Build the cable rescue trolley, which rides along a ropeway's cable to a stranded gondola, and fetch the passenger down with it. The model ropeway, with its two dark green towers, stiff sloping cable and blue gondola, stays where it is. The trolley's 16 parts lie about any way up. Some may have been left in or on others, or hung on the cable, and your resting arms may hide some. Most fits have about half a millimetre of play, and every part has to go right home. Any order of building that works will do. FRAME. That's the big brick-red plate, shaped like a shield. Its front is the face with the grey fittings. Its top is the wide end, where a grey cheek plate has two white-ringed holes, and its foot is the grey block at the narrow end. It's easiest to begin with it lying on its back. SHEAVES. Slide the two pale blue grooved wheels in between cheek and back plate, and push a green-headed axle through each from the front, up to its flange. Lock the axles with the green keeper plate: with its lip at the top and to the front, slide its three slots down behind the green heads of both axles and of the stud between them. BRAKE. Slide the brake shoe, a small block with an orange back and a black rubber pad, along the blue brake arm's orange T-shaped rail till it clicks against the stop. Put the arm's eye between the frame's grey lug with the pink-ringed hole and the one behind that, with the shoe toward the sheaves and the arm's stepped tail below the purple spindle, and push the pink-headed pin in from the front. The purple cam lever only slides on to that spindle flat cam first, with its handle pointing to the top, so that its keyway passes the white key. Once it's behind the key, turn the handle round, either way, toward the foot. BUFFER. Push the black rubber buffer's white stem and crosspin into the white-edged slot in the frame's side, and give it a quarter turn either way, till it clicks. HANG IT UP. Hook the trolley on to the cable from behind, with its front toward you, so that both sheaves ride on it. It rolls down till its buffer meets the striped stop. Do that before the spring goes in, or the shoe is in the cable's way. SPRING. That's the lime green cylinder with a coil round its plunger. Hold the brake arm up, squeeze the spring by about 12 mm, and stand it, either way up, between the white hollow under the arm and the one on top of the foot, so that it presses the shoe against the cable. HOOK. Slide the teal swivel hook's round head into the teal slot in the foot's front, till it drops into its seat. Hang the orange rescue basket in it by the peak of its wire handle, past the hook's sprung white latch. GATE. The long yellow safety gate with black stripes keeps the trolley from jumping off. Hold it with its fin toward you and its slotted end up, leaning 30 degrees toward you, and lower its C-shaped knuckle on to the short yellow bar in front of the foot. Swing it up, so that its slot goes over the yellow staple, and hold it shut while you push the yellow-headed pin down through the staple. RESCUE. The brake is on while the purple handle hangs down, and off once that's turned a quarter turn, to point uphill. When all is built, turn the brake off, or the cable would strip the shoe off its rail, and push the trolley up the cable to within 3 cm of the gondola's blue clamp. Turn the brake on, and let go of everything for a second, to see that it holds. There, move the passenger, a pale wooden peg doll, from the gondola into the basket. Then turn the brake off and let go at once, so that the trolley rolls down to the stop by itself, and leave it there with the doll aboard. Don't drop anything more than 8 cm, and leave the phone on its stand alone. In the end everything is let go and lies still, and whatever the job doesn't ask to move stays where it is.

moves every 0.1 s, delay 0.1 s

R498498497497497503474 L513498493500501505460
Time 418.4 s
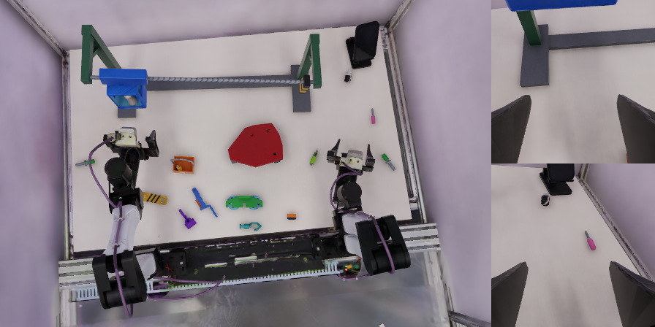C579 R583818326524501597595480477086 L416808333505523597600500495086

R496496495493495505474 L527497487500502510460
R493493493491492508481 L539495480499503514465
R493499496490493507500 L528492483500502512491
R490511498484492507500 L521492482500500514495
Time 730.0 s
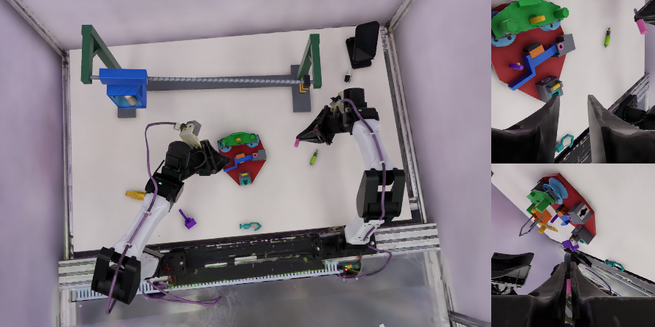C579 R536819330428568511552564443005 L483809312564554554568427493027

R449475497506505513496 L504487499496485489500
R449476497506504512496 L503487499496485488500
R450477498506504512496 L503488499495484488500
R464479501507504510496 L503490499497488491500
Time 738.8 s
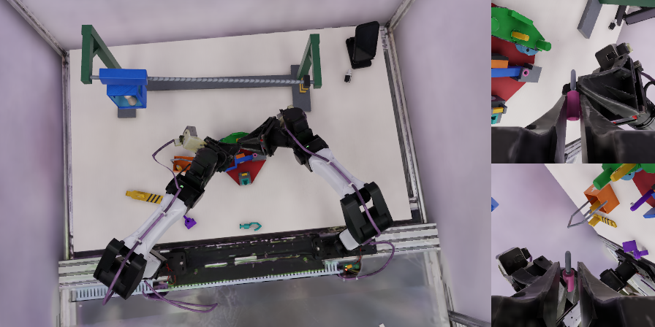C579 R495809324416550522529575440019 L491807321539554574543418538011

R525491493
R521501490498499498500
R517509488496498497500
R518511487495498497500
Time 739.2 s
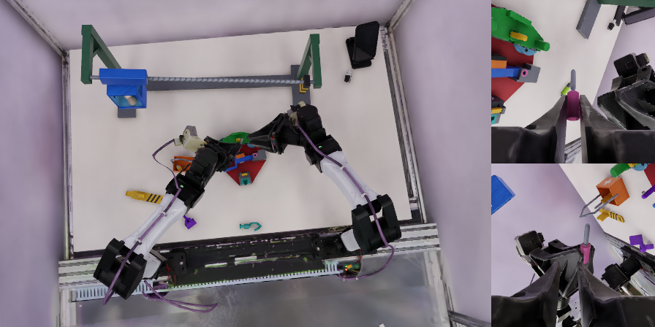C579 R501800324415547525526578443019 L491806321539554574542418537011

R518510488496498497500
R517510489496499497500
R514511489496498497500
R513512489495498497500
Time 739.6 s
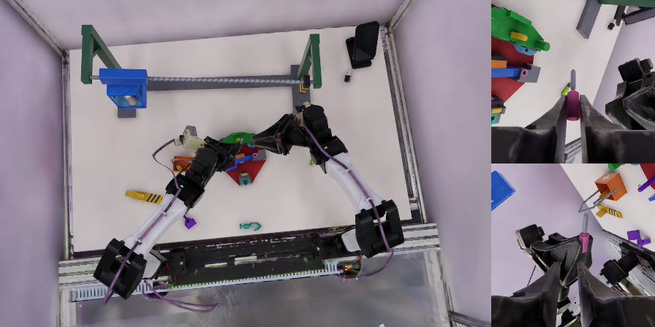C579 R505798323415546525526578443019 L491806321539554574542418538011

R513513489495499497500
R512512490495499497500
R510512491496499497500
R507514492496499497500
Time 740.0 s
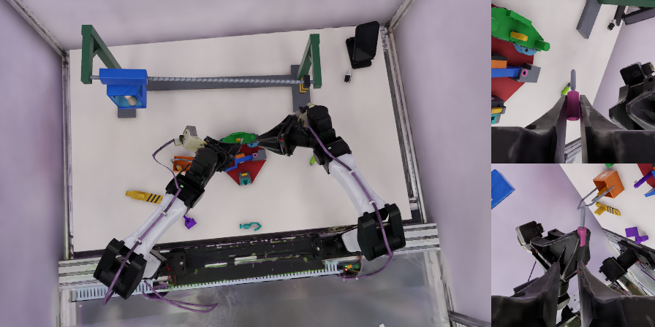C579 R507798322415547525527578443019 L491806321539554574542418538011

R505515493496499497500
R505515493496499498500
R505514494496499498500
R505514494496499498500
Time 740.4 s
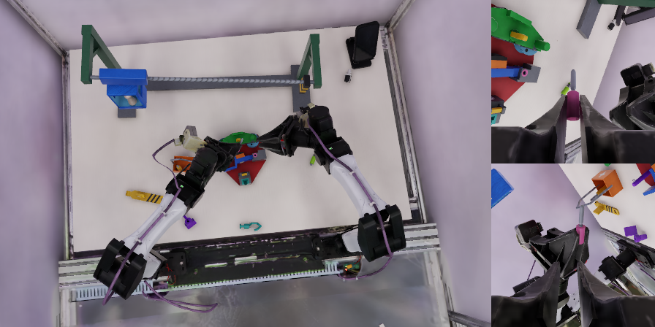C579 R508798322415548524527577443019 L491806321539554574542418538011

R504513495496499498500
R503510496497499499500
R501506497
R500504499
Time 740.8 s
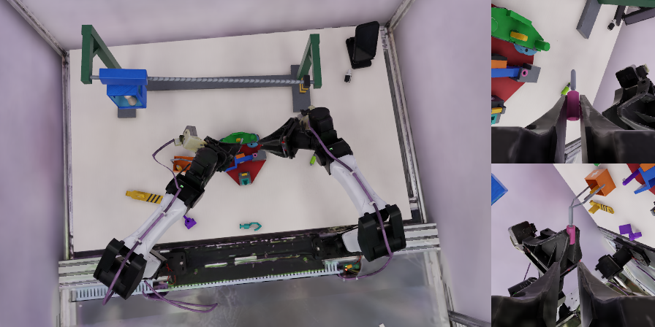C579 R509800321416549522529575441019 L491806321539554574542418538011

R500502500
hold
hold
R500502501
R499502501
R500502501
R500501501
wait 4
L503503500492498501490
L507507500485497502490
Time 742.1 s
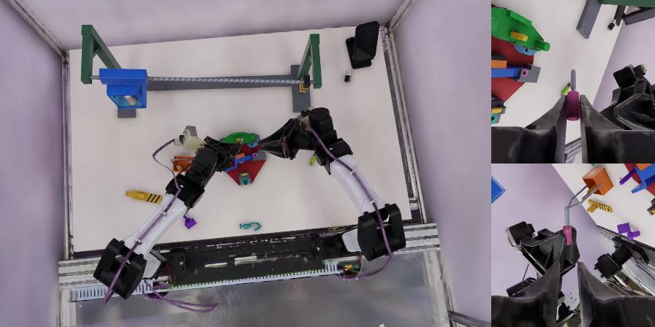C579 R509801320416550521529575440019 L491807321539555574543418538011

L510509501478495502490
L512511501475494502490
R512501498506499495500 L511515496472494503490
R525501495512497491500 L510518492470494503490
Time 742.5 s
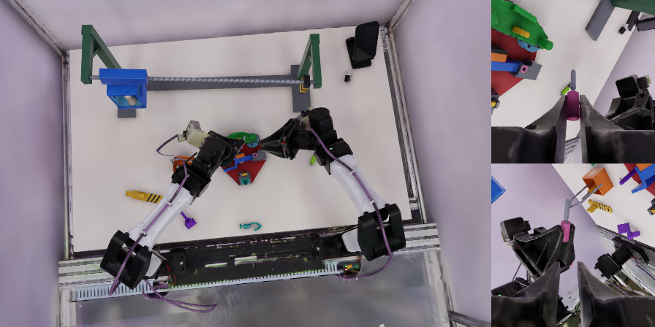C579 R509801320416550521529575440019 L494807324535567566542426553011

R536502491518495487500 L509519490469494504490
R542499488522494484500 L508519489468493504490
R542499484524492483500 L508518488468493504490
R542503484523492481500 L507518487467493504490
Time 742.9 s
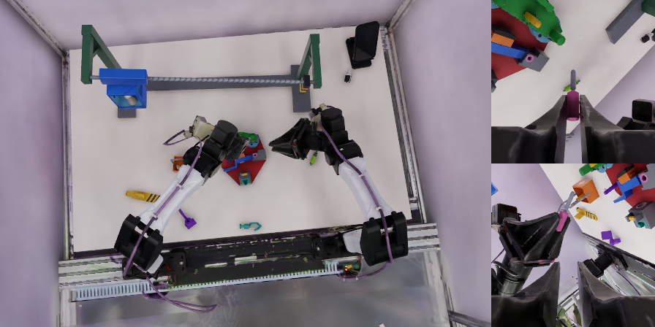C579 R519801320420553526537580453019 L498810325529582549540443572011

R543508484522492480500 L506518485467493504490
R544510484521492479500 L505518484467493504490
R544510483521492479500 L504517483467493504490
R544508483522492479500 L504516482466493504490
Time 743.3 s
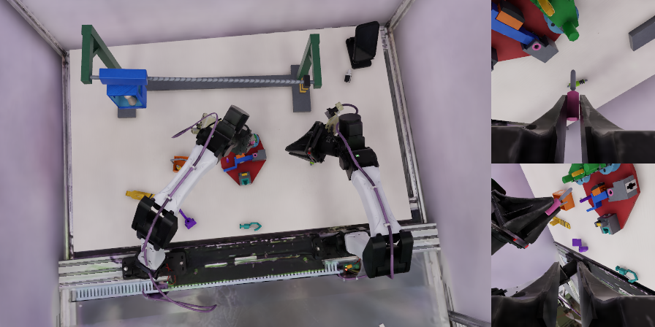C579 R533801316427559535553581475019 L503815326524594525536467587011

R544508483522492480500 L502517483469493504490
R544507484522492480500 L499520483472493504490
R544508485521491479500 L494525481478495504490
R543508485521491479500 L493526484484496503490
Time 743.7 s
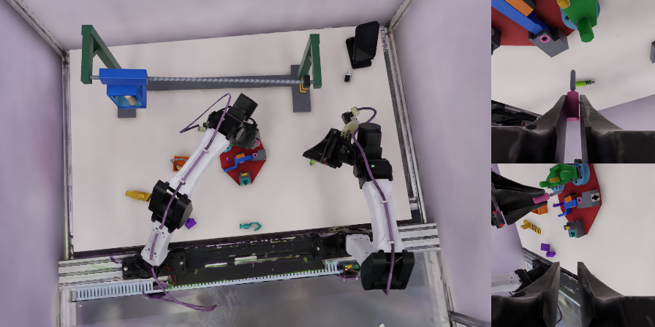C579 R544801313433561543564576492019 L506819326522597507533485593011

R541508485520491479500 L493521487490497502490
R537507485518491481500 L494518490492498501490
R529505487515492484500 L495515492494498501490
R523505489513492487500 L497510496496498500490
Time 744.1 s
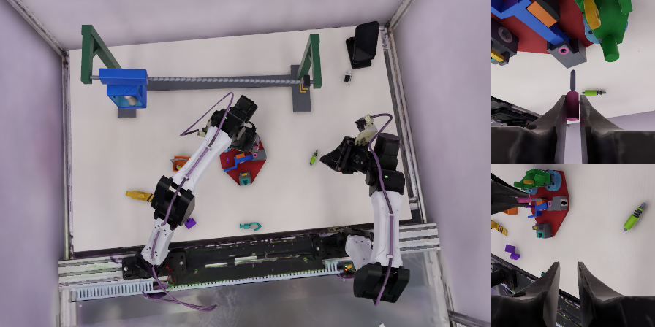C579 R558802311442562553577563511019 L504825323520598499532494595011

R518505489510493489500 L497509497496498500490
R515503490509493491500 L497508497496498500490
R511501491508494493500 L497508496496498500490
R508500491507494494500 L497509496496498500490
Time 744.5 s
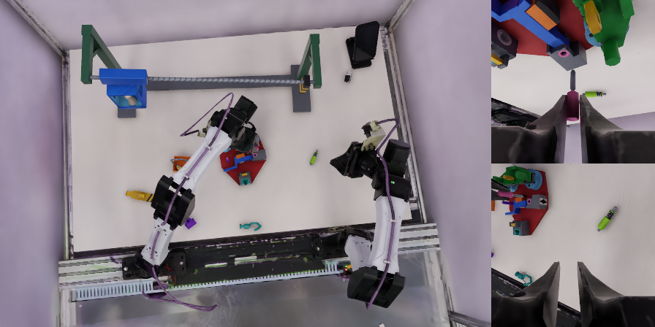C579 R565804309446562557582553520019 L505826323520598500532494595011

R506500492506495495500 L496509495496498501490
R503499493504495497500 L497507496496498500490
R500499494503496498500 L497509496496498500490
R498500494501497500500 L497511496496498500490
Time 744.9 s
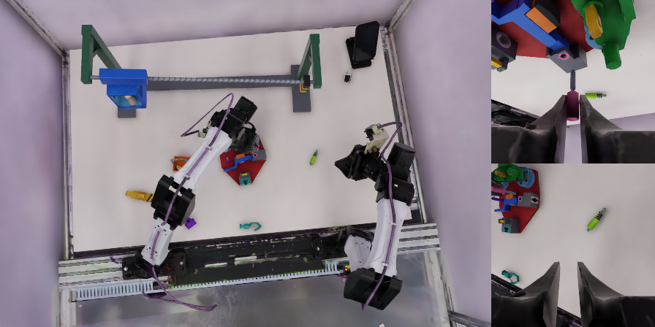C579 R567804309447562558584549524019 L505827323520598499532494595011

R497499495 L496511496496498501490
R497499495 L497509496496498501490
R497499495 L497506497497498500490
R497499496 L497506496496498501490
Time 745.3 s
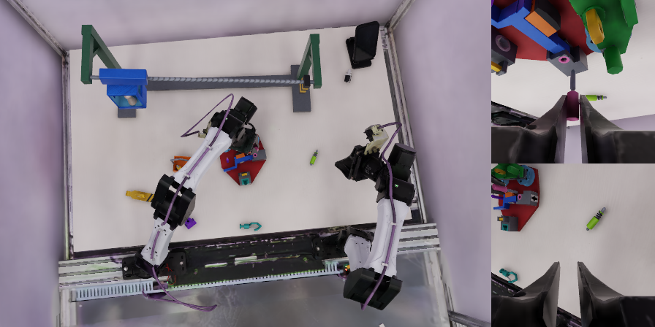C579 R567804308446562558583549526019 L505828323520598499532494595011

R498499497 L496507496496498501490
R499500498 L496506496496498501490
L496505496496499501490
L496505496497499501490
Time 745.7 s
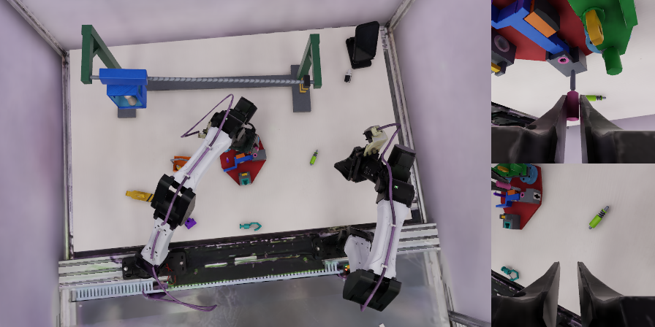C579 R566804307446561557583549526019 L505828323520598499531494595011

L497505496
L499504496
L500501498
hold
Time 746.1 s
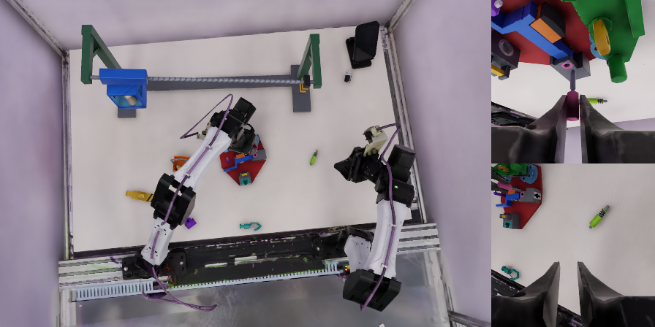C579 R566804307446561557583549526019 L504830322520598497530497595011

hold
L500499498497500501490
L500499496495500503490
L500499496496500502490
L501496498
L500494498
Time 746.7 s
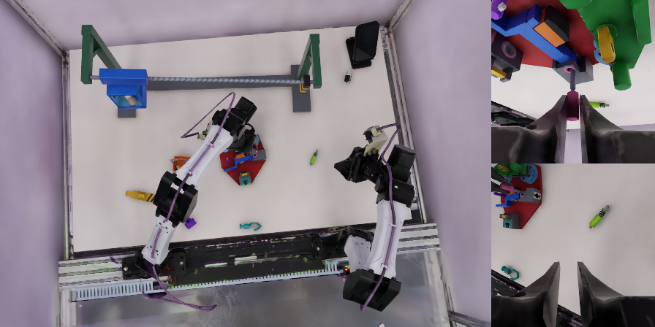C579 R566804307446561557583549526019 L504831322518598494530501595011

L501493498
L501493499
L502493500
L501493500
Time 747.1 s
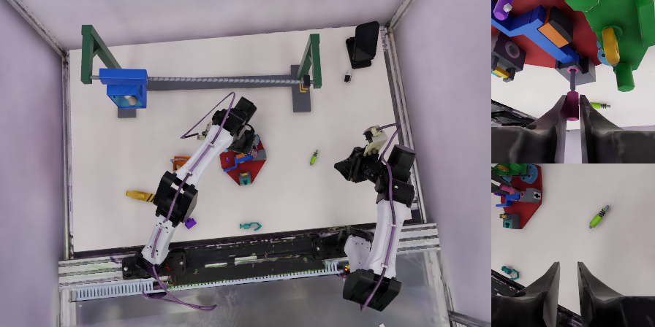C579 R566804307446561557583549526019 L503831321517598493530502595011

L502493501
L502494502
L501495502
L501496501
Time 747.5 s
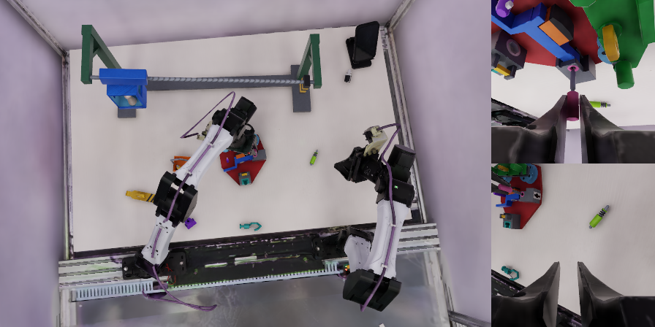C579 R566804307446561557583549526019 L503830321517598493530502596011

L500498500
L500498500
L500499500500500500490
L500501500
L500503499499501501490
L499504500
L499506499
L499509499498500501490
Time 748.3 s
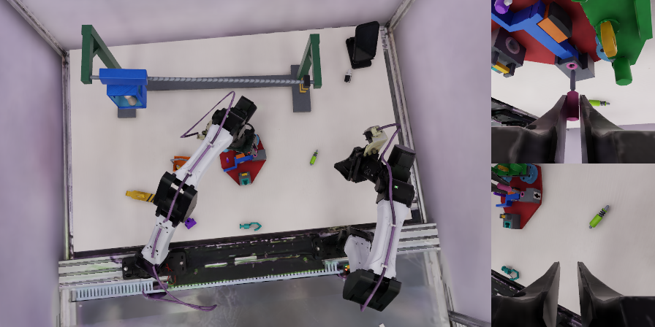C579 R566804307446561557583549526019 L504830321517598493530501596011

L499511499
L499512498497500502490
L499512498497501502490
L499512498497501502490
L499512499498500502490
L499512499
L499513499
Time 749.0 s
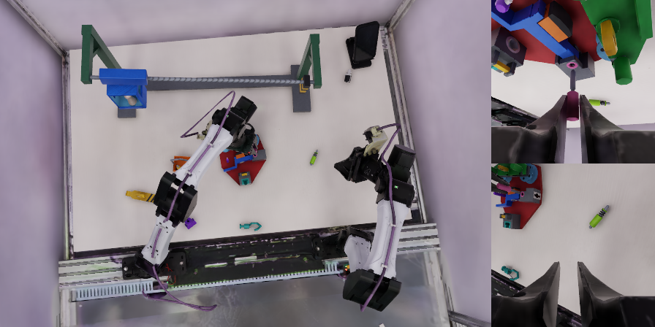C579 R566804307446561557583549526019 L504830321517598493530502596011

L498512500
L498510500
L499505500
hold
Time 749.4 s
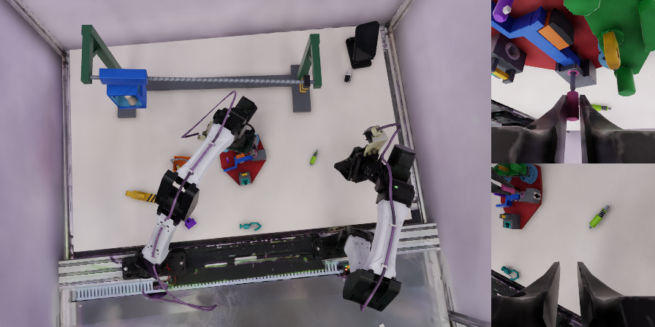C579 R566804307446561557583549526019 L503832321516598491530504595011

hold
L499506500
L499510500
L499514500
L499516500
L499517500
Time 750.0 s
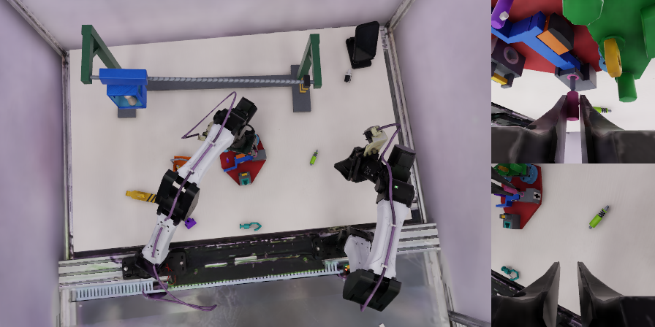C579 R566804307446561557583549526019 L504834321517598491529504595011

L499517500
L498514500
L497511501
L496510501500501502490
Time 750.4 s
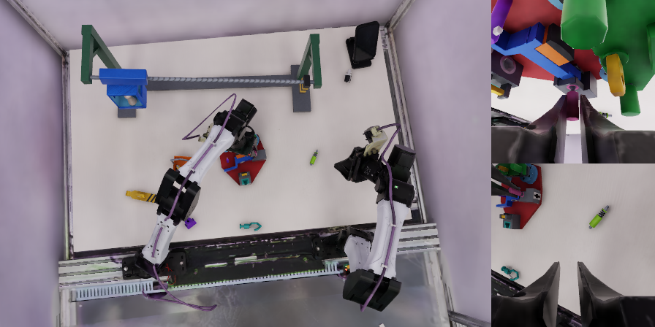C579 R566804307446561557583549526019 L504837321517598491529504596011

L495511501501501503490
L495512501501501504490
L495512501501501504490
L494512501501501504490
L494512501501500504490
L494512501501500504490
L495511500500501503490
L495510500
L496510499
L497509499500501502490
L498508499
L498508500499500501490
L498507499
L498506500
L499506499
L499506499
L499506499
L499506500
L498506500
L498506500
L499506499
L499506499
L498507500
L497509500
L494514500500501503490
L491519499499501505490
L488524498499501507490
L485529498498500510490
L482534498498500512490
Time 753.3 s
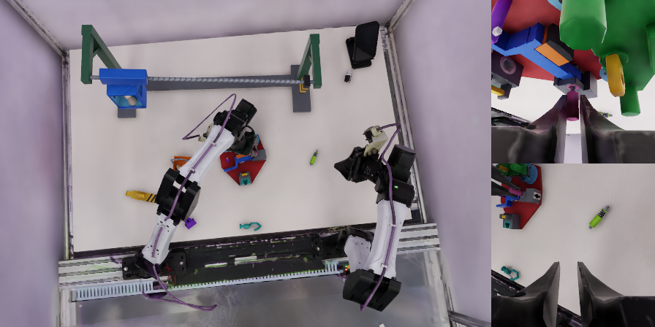C579 R566804307446561557583549526019 L504837321517598491530504595011

L479539498498500514490
L476544498498500516490
L473549498498500518490
L473549498498500517490
L473548499498500517490
L474547499498500517490
L474547499498500517490
L479539499499500514490
L484530499499500510490
L487524499499500508490
L491518499499500506490
L494513499499500503490
L497508498499500501490
L497507498
L497506498
L497506498
L497506498
L497506498
L497506498
L497507498
L497506498
L497507498
L497506498
L496508499
L495509499
L491515499499500504490
L487521498498500507490
L484527498498500509490
L480533497498500512490
L477539497498500514490
L473544497497500516490
L470549497497500518490
L466555496497500521490
L462561496497500523490
L459566495496500526490
L459566495496500526490
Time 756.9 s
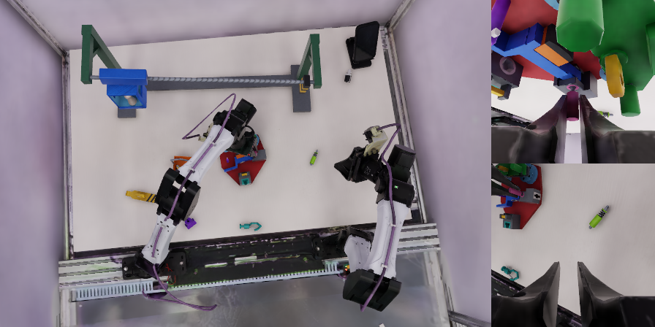C579 R566804307446561557583549526019 L504837321518598491531503595011

L459566495496500525490
L459564496497500525490
L460564496497500525490
L459565495496500525490
L459565495496500525490
L459565495496500525490
L459565495496500525490
L459565495496500525490
L459565495496500525490
L459565495496500525490
L459565495496500526490
L459565495496499525490
L500500500500500500490
L500500500
L498502499
L498504499
L498504498501500502490
L499504497502500502490
L498504497504500502490
L496504498505500502490
L496504498504500503490
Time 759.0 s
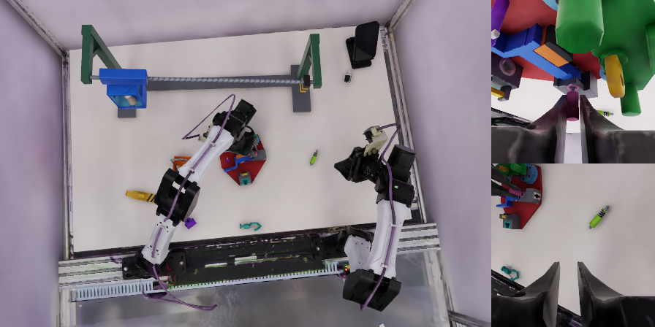C579 R566804307446561557583549526019 L504837321519598492531502595011

L496504499503500503490
L496504499502500504490
L496504499502500504490
L496504498502500504490
L496504498502500504490
L496504498502499504490
L495504498502499504490
L496505498501500504490
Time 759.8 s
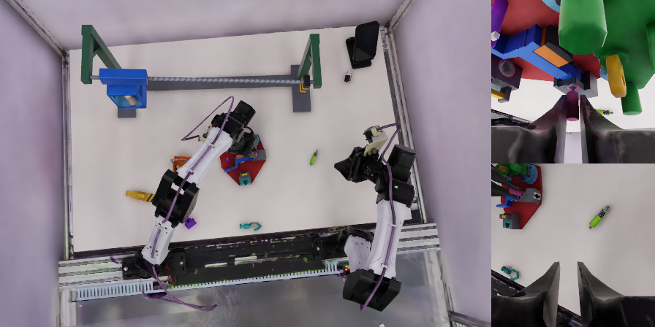C579 R566804307446561557583549526019 L504837321520598494531500595011

L496508498501500504490
L496510498501500504490
L497514498501500504490
L497516498501500504490
L497517498501500504490
L497518498501500505490
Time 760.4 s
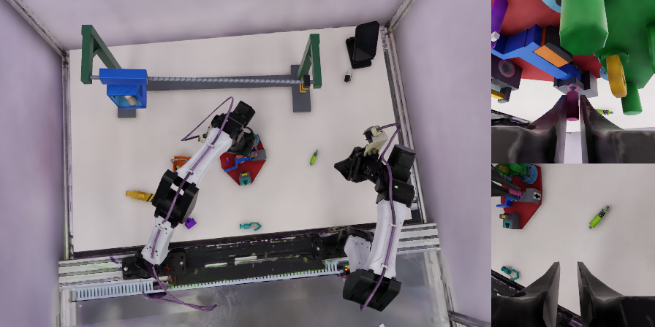C579 R566804307446561557583549526019 L504837321520598494531499595011

L497519498501500505490
L497520498501500505490
L498521498501500505490
L498522498501500505490
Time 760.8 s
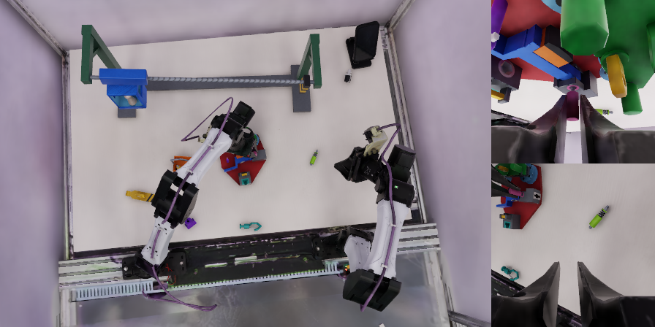C579 R566804307446561557583549526019 L504837321520598494531499595011

L498523498500500505490
L498524498500500505490
L498525498500500505490
L498526498500500505490
L498527498500500505490
L499527498500500505490
L499527498501500505490
L499526499501500505490
L499527499501500505490
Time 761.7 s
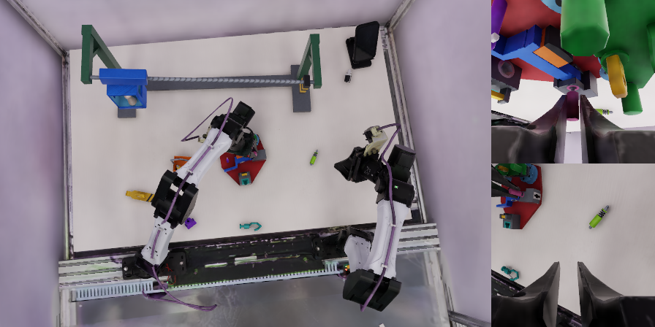C579 R566804307446561557583549526019 L504837321521598495531499595011

L499527499500500505490
L499528498500500505490
L500500500500500500490
L500500500
L500500500
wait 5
L501501501
L501505501
L502509501
L502513500
L502517499
L503521499
L503524499500499500490
L504527499500498501490
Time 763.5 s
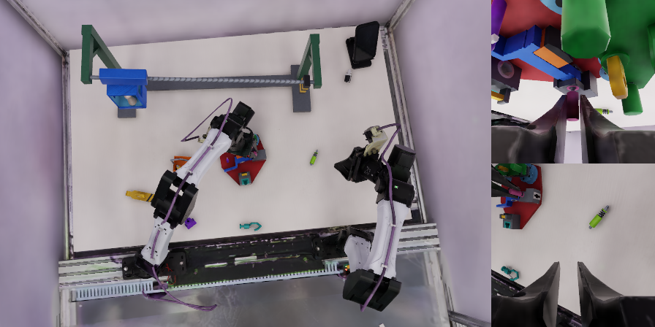C579 R566804307446561557583549526019 L504837321521598495531498595011

L504527499
L503524499500497502490
L503526499500496502490
L504527499500495502490
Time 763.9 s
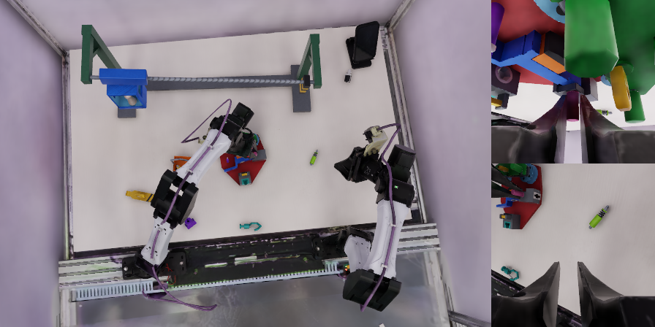C579 R566804307446561557583549526019 L504839321523597495530498596011

L505528500501497502490
L505529500501499503490
L505530501501502503490
L505531501501504503490
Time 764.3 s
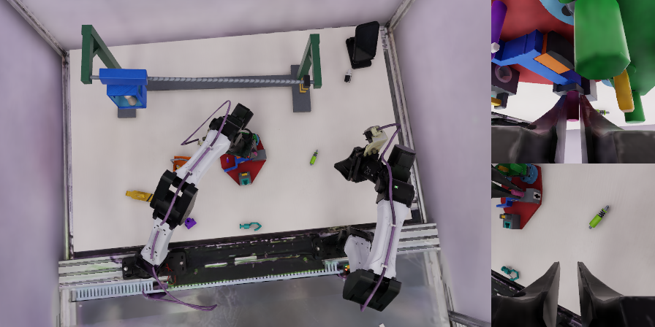C579 R566804307446561557583549526019 L504839321523597495527498596011

L505534500501506503490
L505536500501508503490
L505537501501507503490
L505538500500507503490
L505539500500504504490
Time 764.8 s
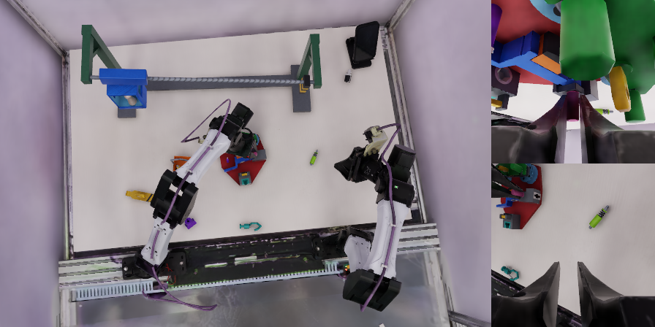C579 R566804307446561557583549526019 L504839321524597495532497595011

L505540500500502504490
L505541500501499504490
L506541499501497504490
L506541500501497504490
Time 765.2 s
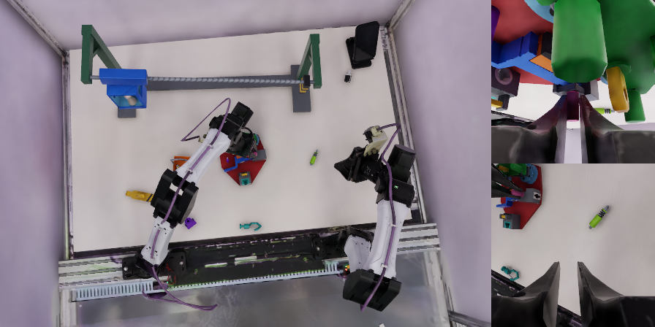C579 R566804307446561557583549526019 L504839321524597494533498594011

L507540501501498504490
L507541501501499504490
L507541501501499504490
L500500500500500500490
L500500500
L499502498
L500502498
L500502498
L500502498
L500502498
L500503498
L500502498
L500503498
L500503498
L499503498
L500503498499500501514
L500502498500500501512
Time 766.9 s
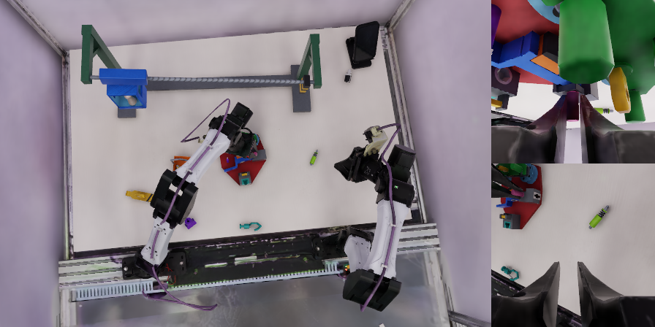C579 R566804307446561557583549526019 L504839321524597494531498595011

L500502498500500501511
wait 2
L500499498
L497481499
L493463500
L491445501
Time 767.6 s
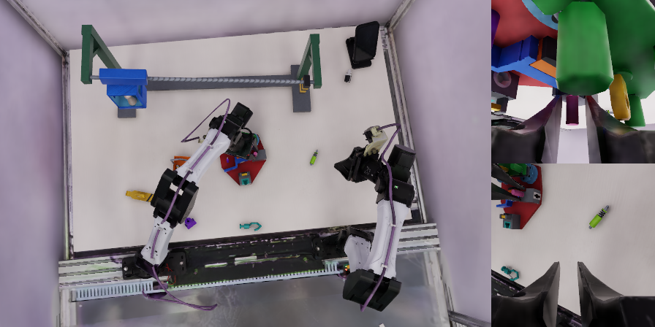C579 R566804307446561557583549526019 L504839321524597494531499595023

L490429503
L492440501
L491456498
L492472495
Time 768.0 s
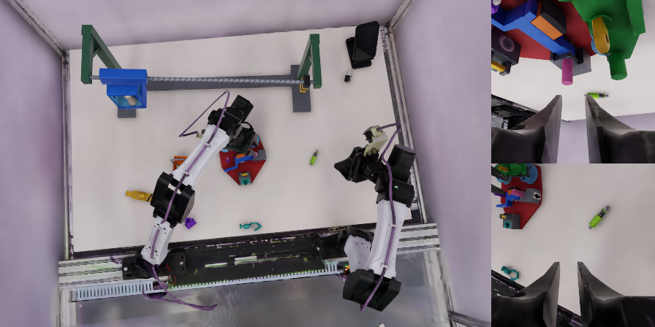C579 R566804307446561557583549526019 L503828322523597493531499595023

L494475496
L497475499503501497500
L498474501504501497500
L499475502504501497500
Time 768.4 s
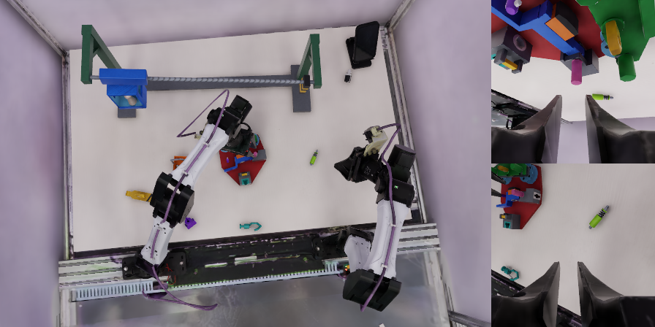C579 R566804307446561557583549526019 L502828320521597490532502595023

L500476503504500497500
L500479502504500497500
L500488501503500498500
L500497500
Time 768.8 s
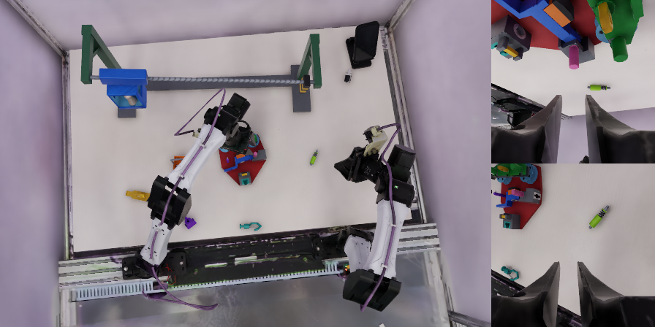C579 R566804307446561557583549526019 L501820321524597495532497595023

L501505500
L501509500
L501509499
L490505490498502500509
L479502480498504500509
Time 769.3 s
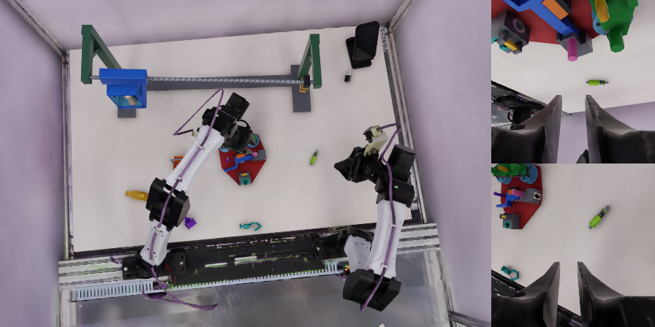C579 R566804307446561557583549526019 L501820321524597496532496595024

L469497472498506499507
L477486481502505497500
L479479483504506495500
L479483480503508495500
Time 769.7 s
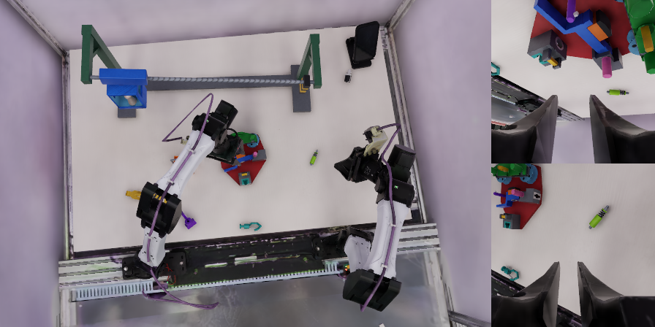C579 R566804307446561557583549526019 L492821313521597490535502594031

L473489472500509496500
L479492478500507497500
L478490478501507497500
L477490474500508497500
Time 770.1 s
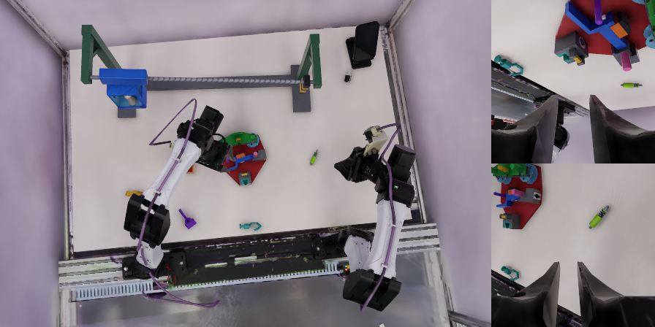C579 R566804307446561557583549526019 L484817307523597490541500591031

L471491468499509497500
L477491476499507497500
L476491474499507497500
L475492471498508498500
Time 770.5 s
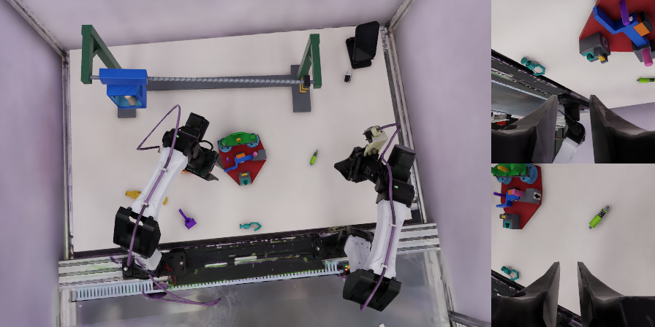C579 R566804307446561557583549526019 L476814301524596490546498589031

L469494464496509498500
L476493471497507498500
L476498471497509498500
L475505469496511498500
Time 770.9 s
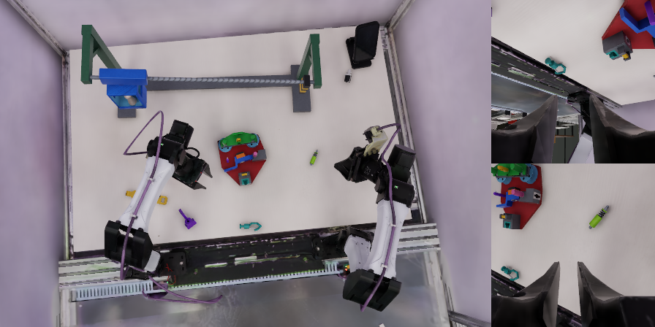C579 R566804307446561557583549526019 L466812293525596489551497586031

L471510466495512498500
L469516467495514497500
L471520469496515497500
L474525471496516496500
